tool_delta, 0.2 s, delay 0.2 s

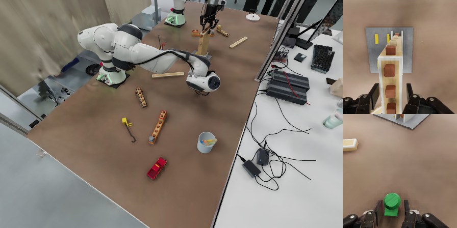R 204 830 826, -2 75 66, 100 0 4, 40. L 255 599 1186, -10 98 -14, 83 0 -56, 48. Camera 850, -1 82 58, 100 1 0

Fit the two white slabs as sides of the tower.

R500499488500500501501 L500500489500500500499
